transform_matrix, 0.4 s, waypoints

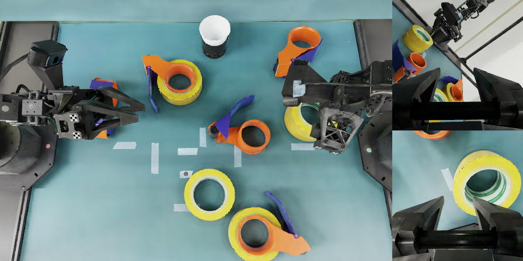R 40 -248 117, 0 2 -100, 94 -33 0, 43. L 27 127 235, -1 -100 -1, -63 0 77, 50. Camera -135 -4 679, 28 4 -96, 1 -100 -4
right matrix: 0.331 0.944 0.002 0.040 0.944 -0.331 0.018 -0.248 0.018 -0.004 -1.000 0.117; gripper: 0.043
left matrix: 0.773 -0.634 -0.009 0.027 -0.012 -0.001 -1.000 0.127 0.634 0.773 -0.008 0.235; gripper: 0.050

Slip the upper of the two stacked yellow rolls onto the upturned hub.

right matrix: 0.330 0.944 -0.001 0.039 0.944 -0.330 0.009 -0.250 0.008 -0.004 -1.000 0.087; gripper: 0.044
